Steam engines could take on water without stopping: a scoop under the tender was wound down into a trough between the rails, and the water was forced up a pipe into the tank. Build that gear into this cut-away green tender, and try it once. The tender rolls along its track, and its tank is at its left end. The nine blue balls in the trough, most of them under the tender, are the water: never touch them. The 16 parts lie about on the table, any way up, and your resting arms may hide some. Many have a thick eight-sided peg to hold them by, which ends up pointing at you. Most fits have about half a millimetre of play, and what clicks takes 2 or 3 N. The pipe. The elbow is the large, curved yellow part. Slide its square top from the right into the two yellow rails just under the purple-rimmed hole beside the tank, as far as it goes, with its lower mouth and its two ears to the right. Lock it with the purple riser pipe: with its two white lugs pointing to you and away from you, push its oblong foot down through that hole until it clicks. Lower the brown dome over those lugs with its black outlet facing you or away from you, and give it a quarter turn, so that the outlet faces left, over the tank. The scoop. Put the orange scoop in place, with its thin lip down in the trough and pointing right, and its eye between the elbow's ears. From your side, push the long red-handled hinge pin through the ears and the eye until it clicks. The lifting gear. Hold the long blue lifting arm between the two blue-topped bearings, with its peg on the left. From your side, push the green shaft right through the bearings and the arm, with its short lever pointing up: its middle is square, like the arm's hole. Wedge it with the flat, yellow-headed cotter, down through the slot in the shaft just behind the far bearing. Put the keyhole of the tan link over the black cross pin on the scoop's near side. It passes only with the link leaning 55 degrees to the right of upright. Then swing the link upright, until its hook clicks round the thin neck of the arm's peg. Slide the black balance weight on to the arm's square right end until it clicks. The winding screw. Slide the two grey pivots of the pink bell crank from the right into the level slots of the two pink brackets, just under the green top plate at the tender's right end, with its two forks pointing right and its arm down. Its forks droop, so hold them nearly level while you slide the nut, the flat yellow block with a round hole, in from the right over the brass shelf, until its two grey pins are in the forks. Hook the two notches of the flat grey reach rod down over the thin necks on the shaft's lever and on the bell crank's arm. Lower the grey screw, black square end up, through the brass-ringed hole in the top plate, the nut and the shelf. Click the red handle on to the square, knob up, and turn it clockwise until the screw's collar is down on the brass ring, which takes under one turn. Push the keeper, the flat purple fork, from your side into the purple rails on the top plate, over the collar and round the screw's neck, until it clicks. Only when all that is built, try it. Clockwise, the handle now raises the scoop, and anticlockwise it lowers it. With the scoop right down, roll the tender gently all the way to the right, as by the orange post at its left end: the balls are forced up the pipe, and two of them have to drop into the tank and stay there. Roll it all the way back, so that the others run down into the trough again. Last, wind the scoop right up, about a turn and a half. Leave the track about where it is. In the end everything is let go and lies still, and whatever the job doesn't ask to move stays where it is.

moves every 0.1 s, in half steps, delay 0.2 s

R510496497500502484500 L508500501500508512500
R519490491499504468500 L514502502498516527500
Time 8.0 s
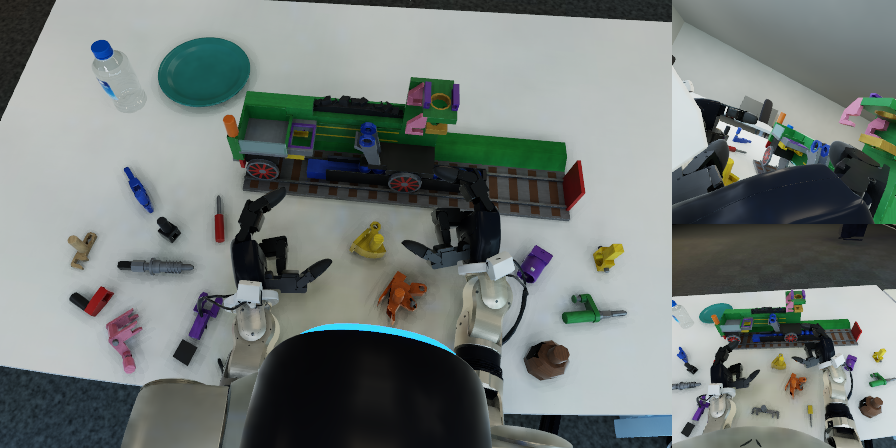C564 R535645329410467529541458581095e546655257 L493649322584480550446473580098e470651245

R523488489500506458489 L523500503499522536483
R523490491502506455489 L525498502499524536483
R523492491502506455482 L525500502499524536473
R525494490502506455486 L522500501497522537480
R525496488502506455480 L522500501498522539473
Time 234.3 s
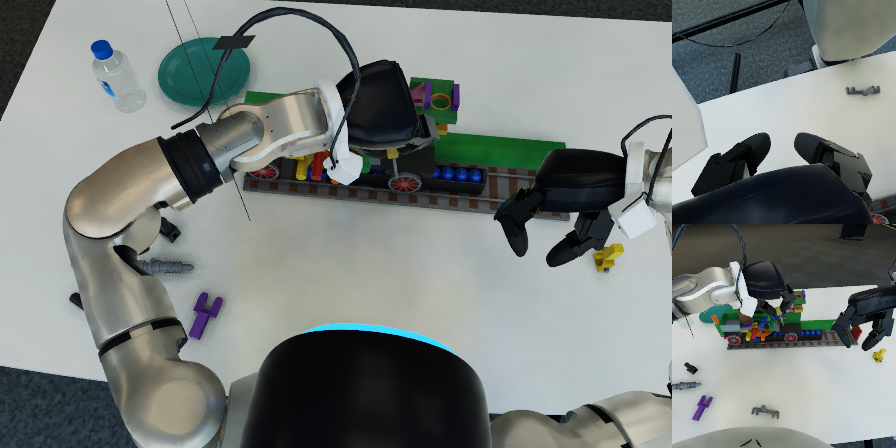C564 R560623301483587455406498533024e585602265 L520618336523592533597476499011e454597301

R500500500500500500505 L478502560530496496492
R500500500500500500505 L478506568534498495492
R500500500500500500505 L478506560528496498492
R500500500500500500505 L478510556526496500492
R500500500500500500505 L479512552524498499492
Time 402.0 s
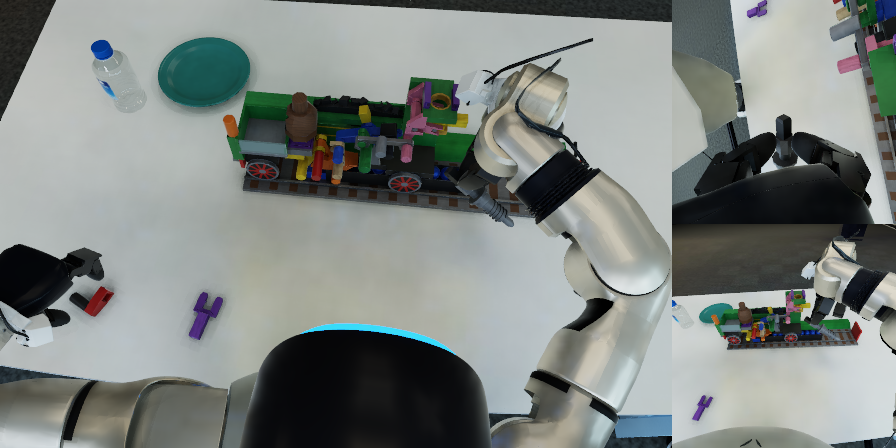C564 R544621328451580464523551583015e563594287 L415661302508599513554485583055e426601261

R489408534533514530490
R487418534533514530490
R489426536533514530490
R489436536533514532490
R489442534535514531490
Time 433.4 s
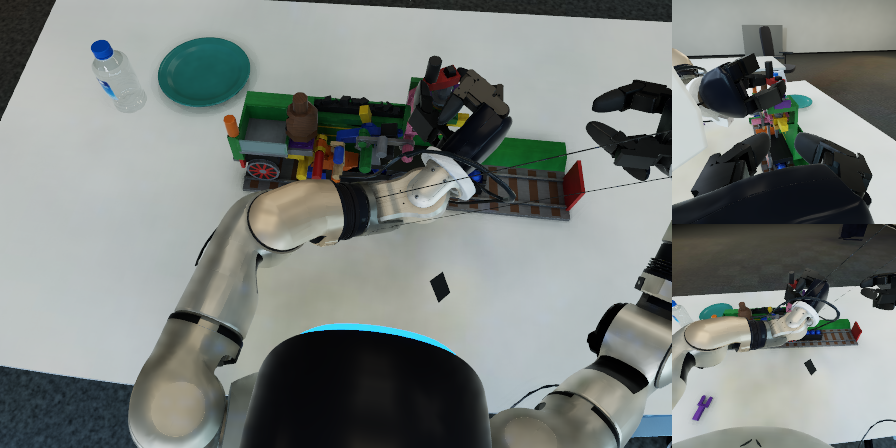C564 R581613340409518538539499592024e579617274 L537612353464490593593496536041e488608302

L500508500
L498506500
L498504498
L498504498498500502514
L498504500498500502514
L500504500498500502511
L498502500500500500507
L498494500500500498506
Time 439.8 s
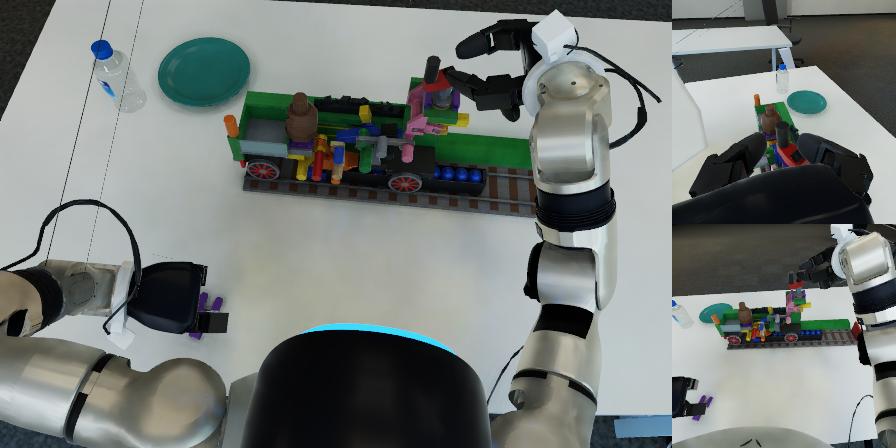C564 R540602350414538534537499593031e562609290 L455664296506598517595499470039e429594272

R500500500500500500505 L499502492
R500500500500500500505 L499502494
R500500500500500500505
R500500500500500500505
R500500500500500500505
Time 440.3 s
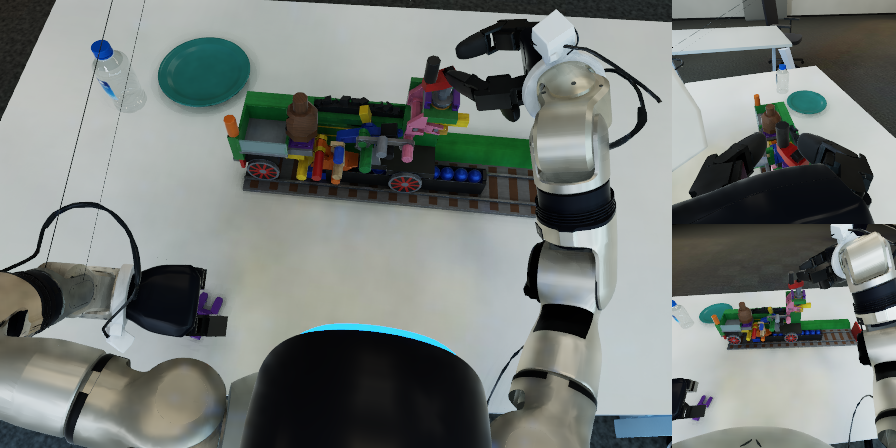C564 R540602350414538534537499593031e562610290 L455664295506599515595499470039e429594272

R500500500500500500505
R491506505500500500505
R481508509498500500505
R479510511498500500505
R487508510500502500505
R489504508502502500505
R489502506502502500505
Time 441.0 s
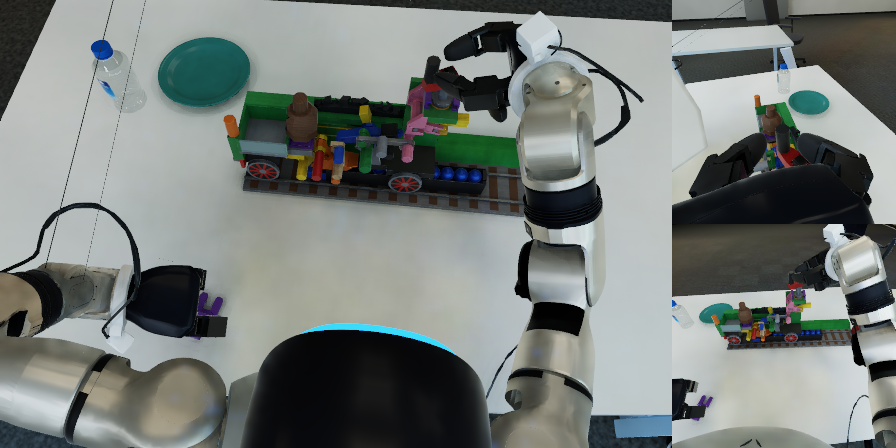C564 R536604352414538534536500593031e560610291 L455664295506599515595499470039e429594272

R489506506500500500505
R489506506500500500505
R491506505500500500505
R495504505500502500467
R500502502500502500467
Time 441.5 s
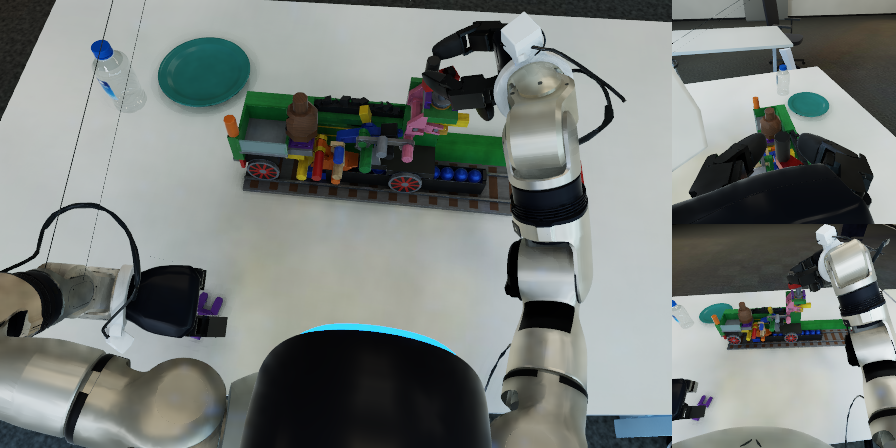C564 R533604353414537534536499593031e558611292 L455664295506599515595499470039e429594272

R502502502498500500479
R502502500498500498489
R502502500498500498489
R502502500500502498489
hold
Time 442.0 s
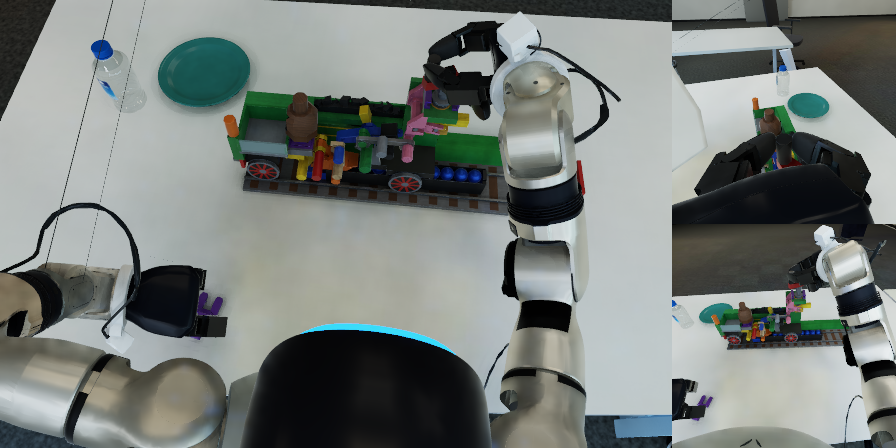C564 R533605353414537534536499593014e557611292 L455664295506599516595499470039e429594272

hold
hold
hold
R501502506
R499502510
R501502520
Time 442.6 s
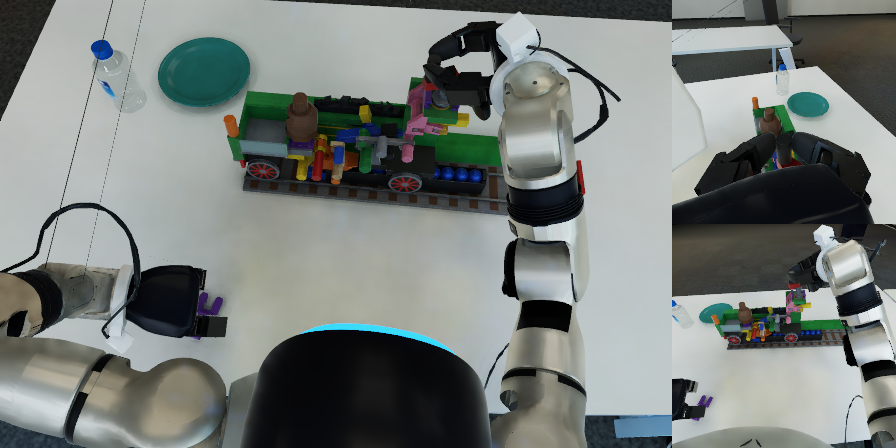C564 R533605353414537534536499593014e557611292 L455664295506599516595499470039e429594272

R502502526
R506504527
R510504527
R516504524
R517504522
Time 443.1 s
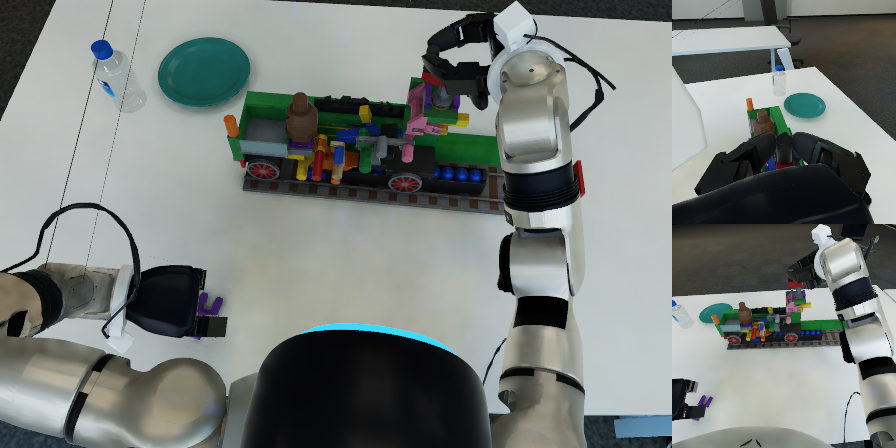C564 R533605358414537534537499593014e556608293 L455664295506599516595499470039e429594272

R520504515
R522504511
R521504505
R520504501
R521504495
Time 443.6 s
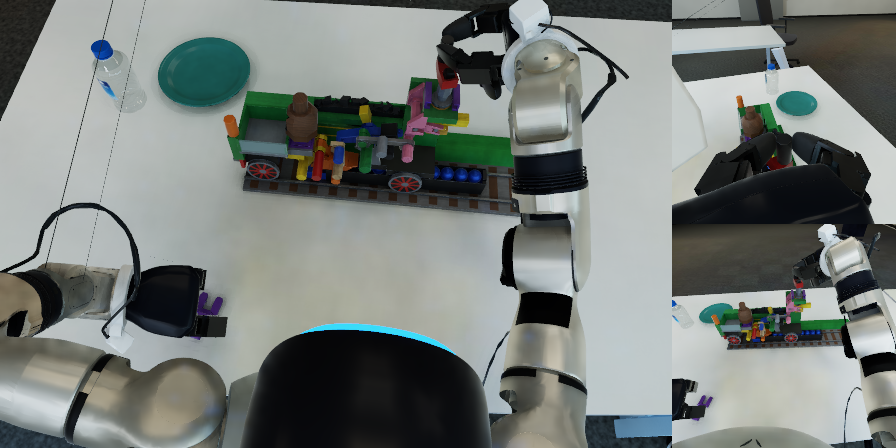C564 R539605361414537536538499593014e556606292 L455664295506599516595499470039e429594272

R521504491
R518502487
R514502484
R508502489
R504502489
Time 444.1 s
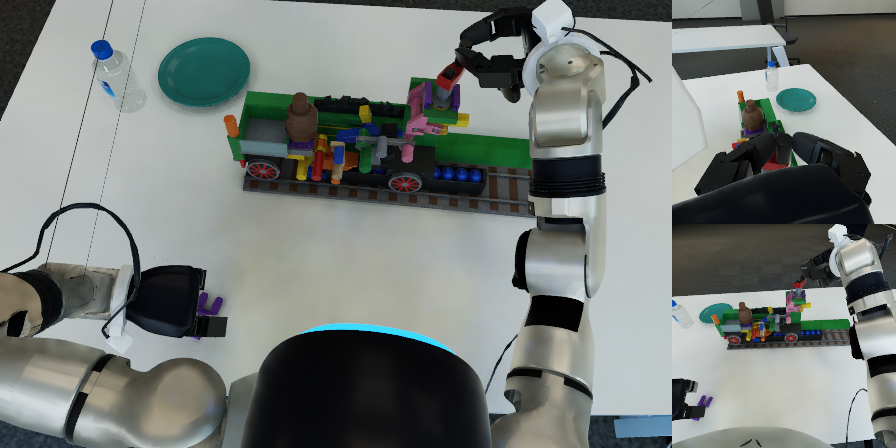C564 R544606359414538535537499593014e559607291 L455664295506599516595499470039e429594272

R504500487
R506500483
R504500487
R500500488
R500500486
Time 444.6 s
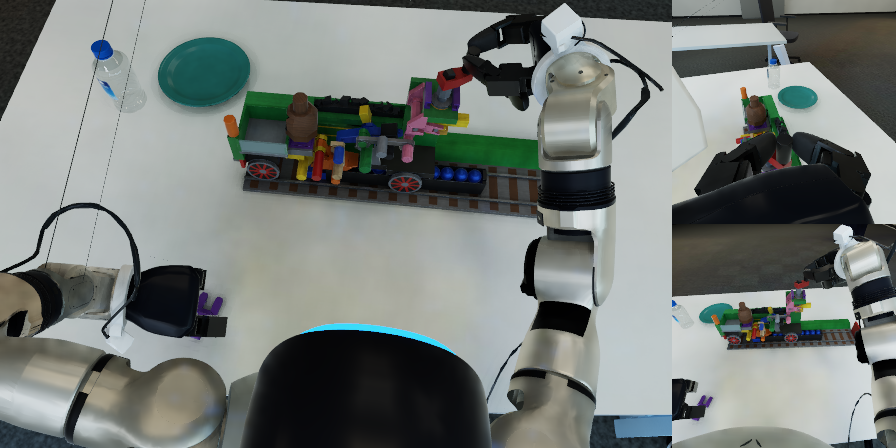C564 R545606357414538535537498593014e562609290 L455664295506599516595499470039e429594272

R500500488
R499500492
hold
hold
hold
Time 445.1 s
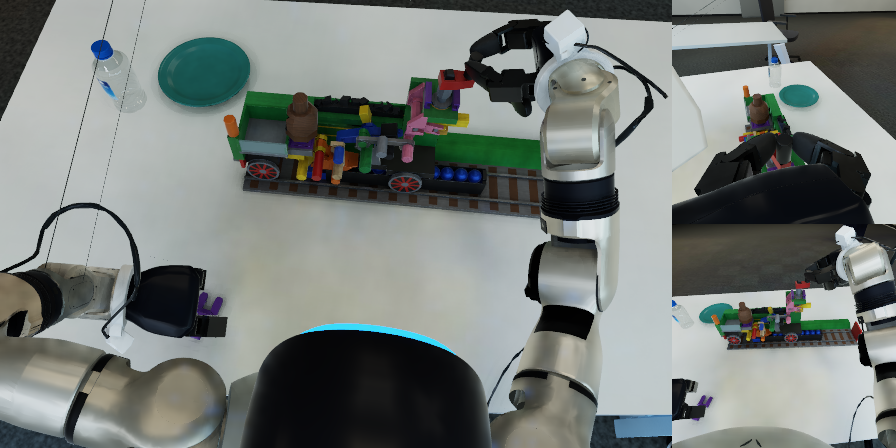C564 R545606355415539535538498593014e563610289 L455664295506599516595499470039e429594272

hold
hold
hold
hold
hold
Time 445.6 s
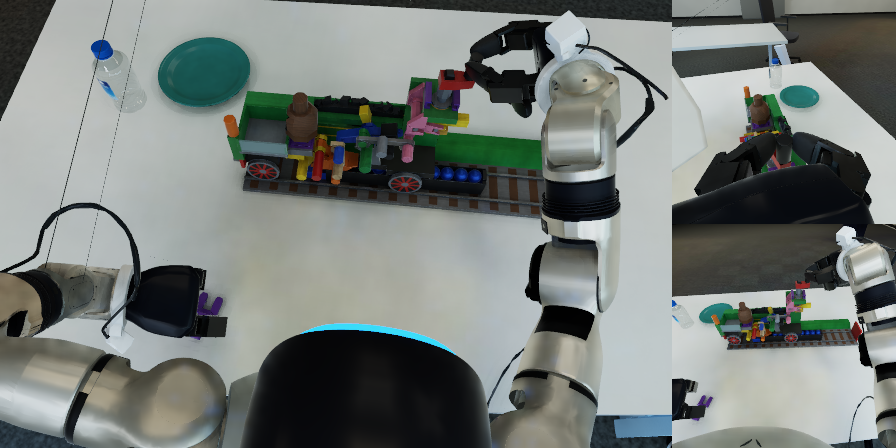C564 R545606355414538535537499593014e563610289 L455664295506599516595499470039e429594272

R498498500
hold
R498498500500498500519
R498498500500498500519
R498498502500500500512
R498494502502500500510
R498494500502500500508
R498494500502498500507
R498494500502498500506
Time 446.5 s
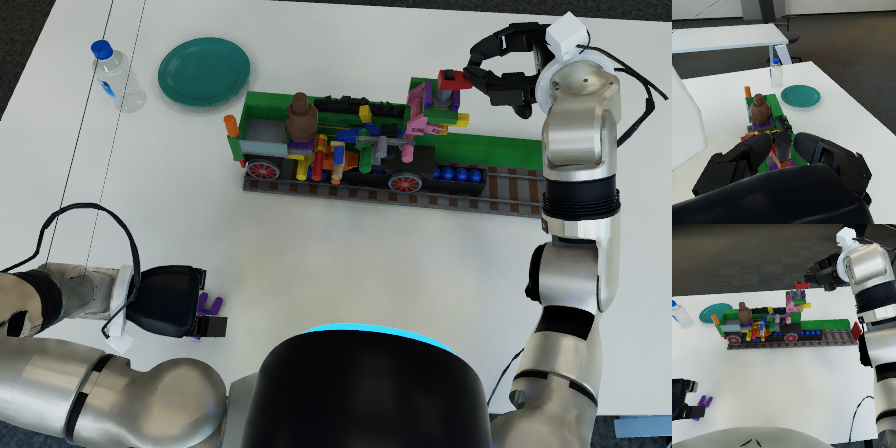C564 R546607355414538534537500593022e563610289 L455664295506599516595499470039e429594272

R498496500502500500505
R519492489500500498505 L501520504
R540484480500500498505 L501542508500502500500
R529498463506490489505 L500548512
R505512453513480478505 L498540516
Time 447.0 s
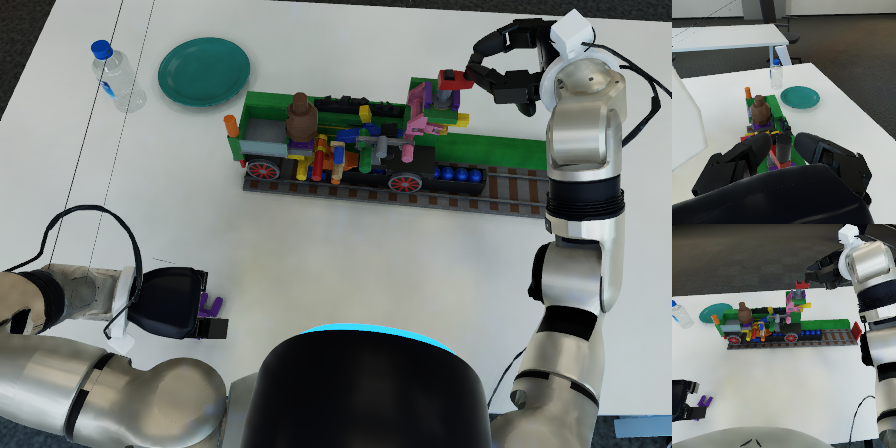C564 R549604354415538535538499593023e565611288 L455668294506599514595498468039e429596274

R480522448518472471505 L498522512504496499462
R473524451520472469505 L497508508504498499462
R471526454520472471505 L499500504502498500476
R473526455520472471505 L499500504500498500490
R475524455522474471505 L498500502500498502490
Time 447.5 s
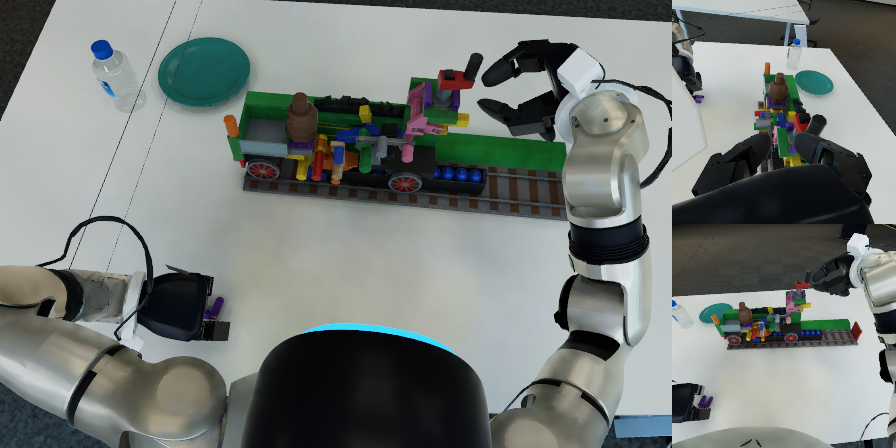C564 R547609343418551526519482597023e573617281 L455672295507599515595498468013e431599278

R478526457522474469505 L500500502500498502490
R480526460522476469505
R483524464522476469505 L499500504
R483526464522476469505 L499500504
R485526464522478469505
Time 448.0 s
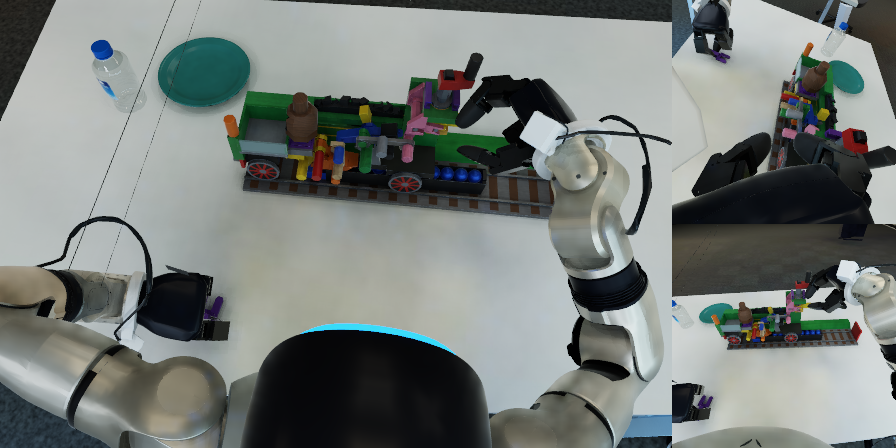C564 R541616333427566517492467594023e577623274 L455672295507599516595499468013e431599278

R483528466522478471505
R483526468524478470505
R485528470524476470505
R485526470522478469505
R486528472522478469505
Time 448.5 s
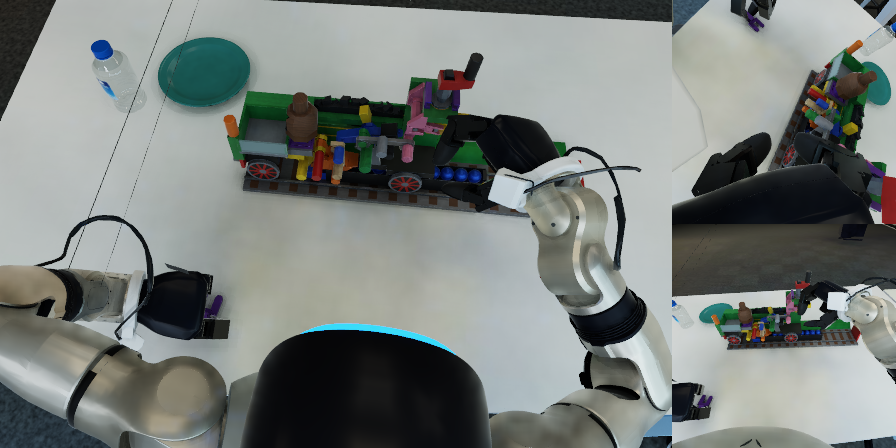C564 R536622325440579515465457584023e580625268 L455672296506599516595499469013e431599278

R486528472522478469505
R486530474522478469505
R486530476522478469505
R486532476520478469505
R486532476520478469505
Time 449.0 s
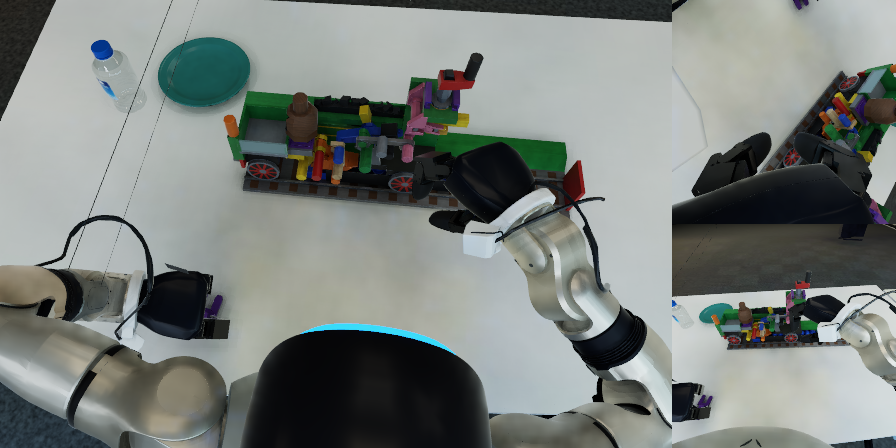C564 R531629318457588519440456567023e582626263 L455672296506599516595500469013e431599278

R487532478520478471505
R487534480520478471505
R487534480520478469505
R487534480520478469505
R487534482520478469505
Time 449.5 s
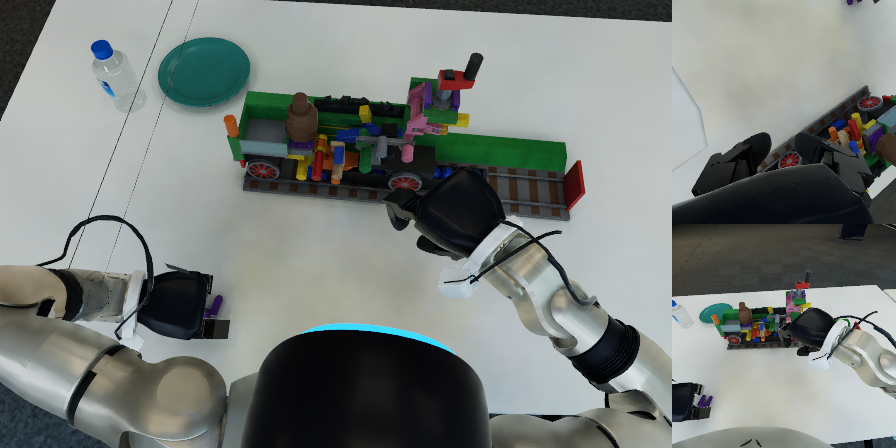C564 R527635312473593526419464547023e583625262 L455672296506599516595499469013e431599278

R488532484520478469505
R486532484520478469505
R486532486520478469505e490518503
R493522491513486480505e492518501
R495520493511488480505
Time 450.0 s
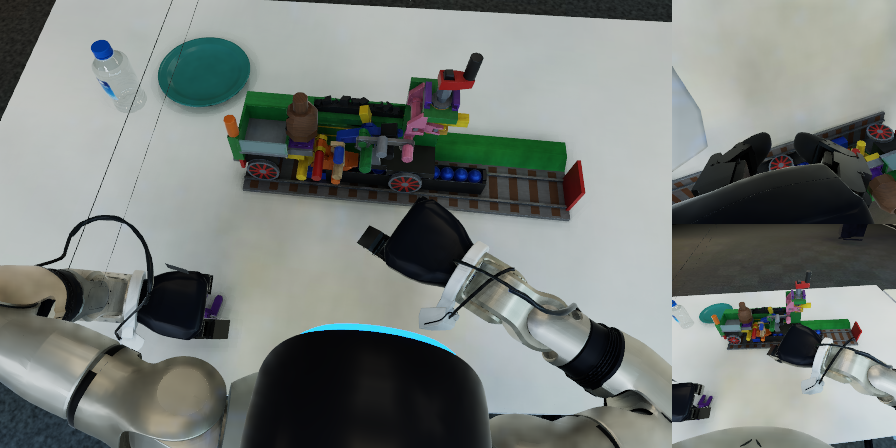C564 R523642308489592537405479524023e582626262 L455672296506599516595499469013e431599278

R497520492510488482505
R493522493510488482505
R497516496506494487505
R498514498506494489505
R498514498508492487505
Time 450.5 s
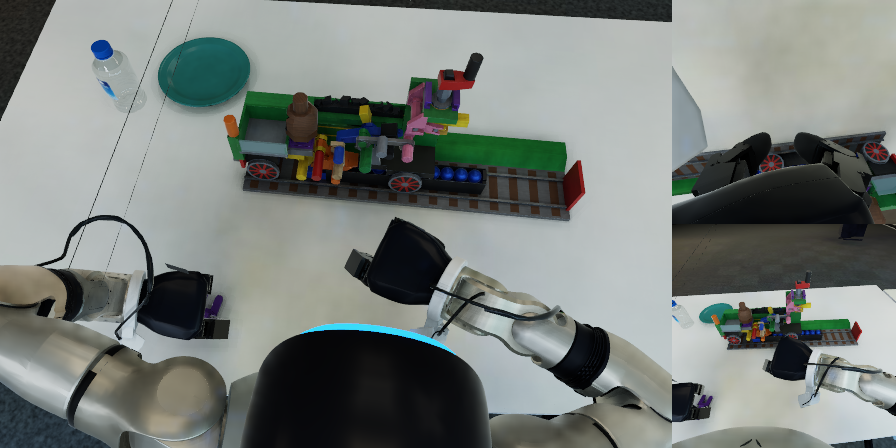C564 R521646306497590544401490513023e581628263 L455672296506599516595499469013e431599278

R495516497508490487505
R496516499508490487505
R498514500506494489505
R500510502503500495505
R502506502500502500505
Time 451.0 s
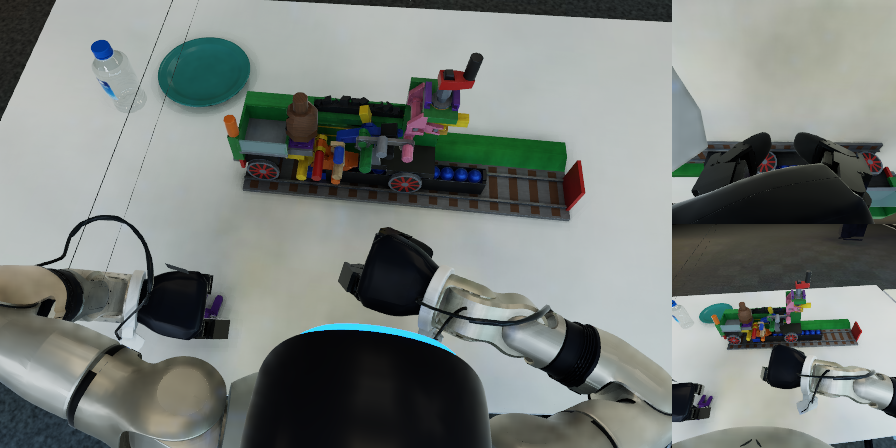C564 R519648305501587549400499504023e580628265 L455672296506599516595499469013e431599278

R504504501498504500505
R504504501498504500505
R504504501498504500505
R502504502498504500505
R502502502500502500505
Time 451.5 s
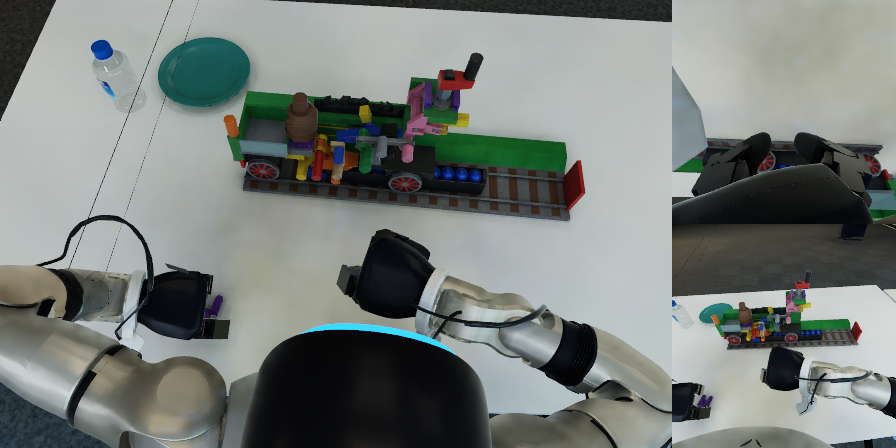C564 R519649305502587549400500504023e580629265 L455672296506599516595499469013e431599278

R502500502500502502505
R502500502500502502505
R500498502500500500505
R500498502500500500505
R500500500500500500505
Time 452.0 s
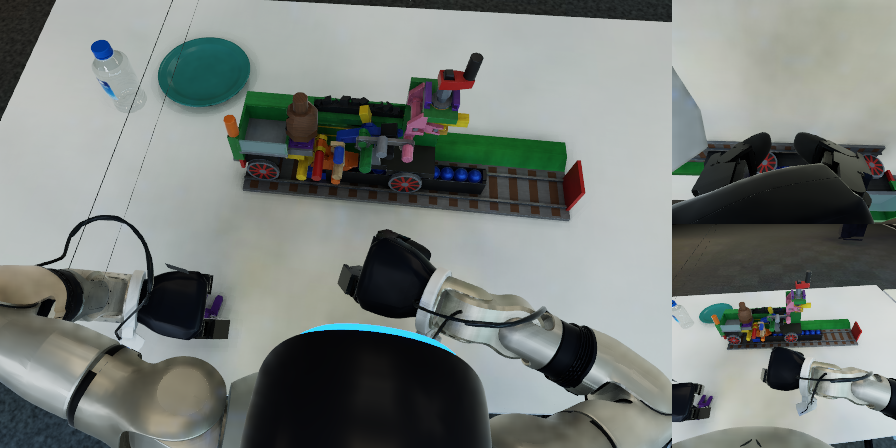C564 R520649305503587549400500505023e580629265 L455672296506599516595499469013e431599278

R500500498500500500505
R500500498500498500505
R498500498500498500505 L500488500
R498500498500498500505 L500476500
R498500498500500500505 L518470510500498500490
R500500500500500500505 L533474515498494500490
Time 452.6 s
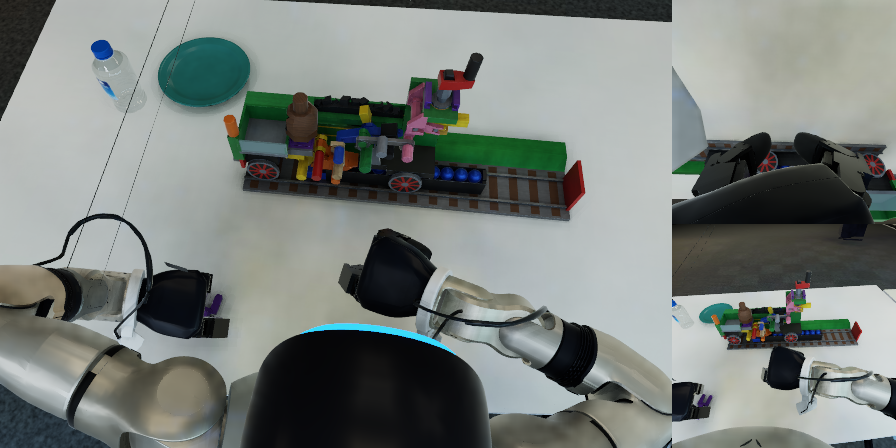C564 R520649305503587549400500505023e580629265 L455670297506598516595499470013e431599278

R500500500500500500505 L555482528498490500490
R500500500500500500505 L564486537498486500490
R500500500500500500505 L546492528500490500490
R500500500500500500505 L547492530500490500490
R500500500500500500505 L556492538500488500490
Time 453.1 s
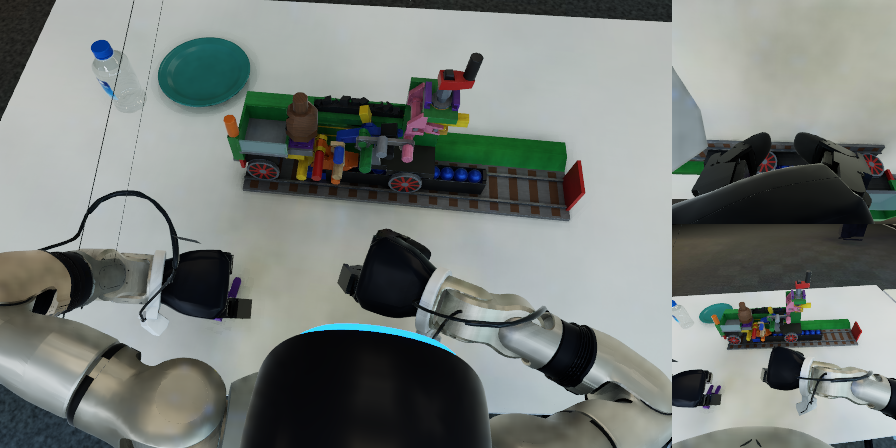C564 R520649305502587549400500505023e580629265 L465667302504599515597500475013e432597280

R500500500500500500505 L550490535502490500490
R500500500500500500505 L550490537502488500490
R500500500500500500505 L559490542504486501490
R500500500500500500505 L556488540504488499490
R500500500500500500505 L552486541504486499490
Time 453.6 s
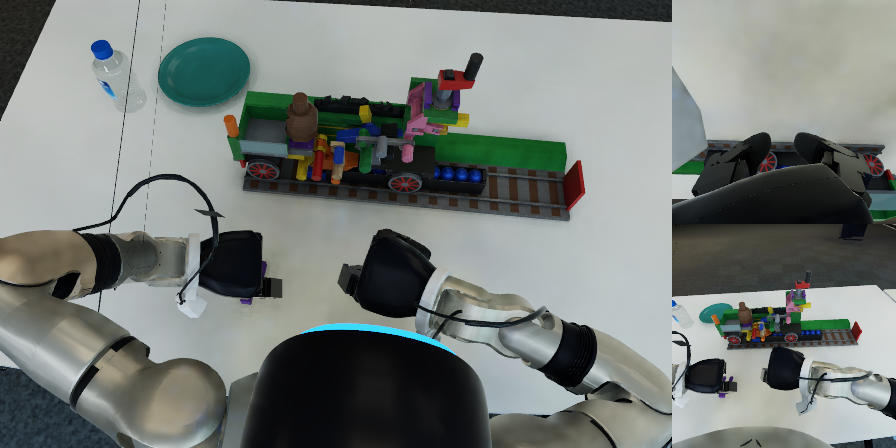C564 R520649305502587549400500505023e580629265 L476666308501599514598501482013e436598286

R500500500500500500505 L552488539504488499490
R500500500500500500505 L552488541504488499490
R500500500500500500505 L533488534504492499490
R500500500500500500505 L525494531506492499490
R500500500500500500505 L522500527506494499490
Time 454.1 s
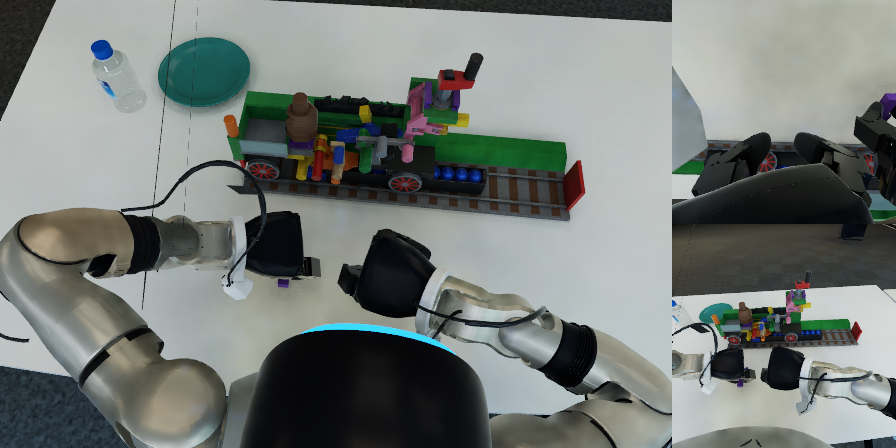C564 R520649305502587549400500505023e580629265 L486665314500599513599501490013e441600292

R500500500500500500505 L526502525506494499490
R500500500500500500505 L517500522504494499490
R500500500500500500505 L511502519
R500500500500500500505 L506506515
R500500500500500500505 L504510512
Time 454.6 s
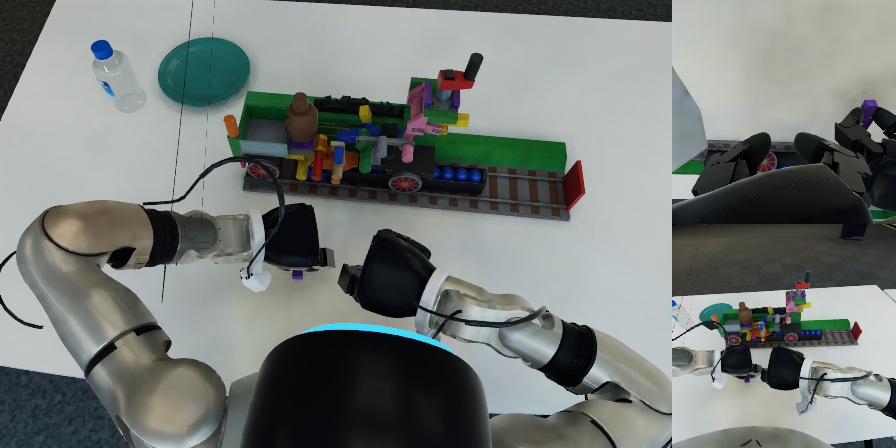C564 R520649305502587549400500505023e580629265 L490667317500599513600501493013e444602295

R500500500500500500505 L504508512506500499490
R500500500500500500505 L504508512506500499490
R500500500500500500505 L503502510506502499490
R500500500500500500505 L501498510506502499490
R500500500500500500505 L501496510506502501490
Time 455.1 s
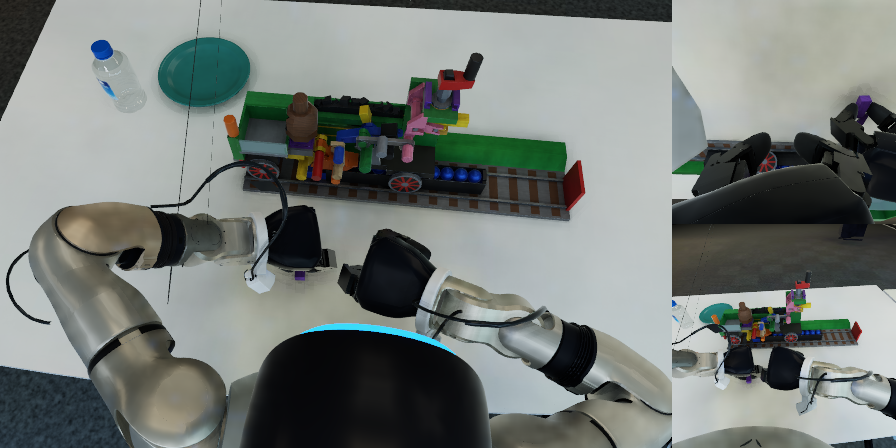C564 R520649305502587549400500505023e580629265 L490670317500599513600501494013e445604296

R500500500500500500505 L501496508
R500500500500500500505 L501496508
R500500500500500500505 L501496508
R500500500500500500505 L503496506
R500500500500500500505 L503496506
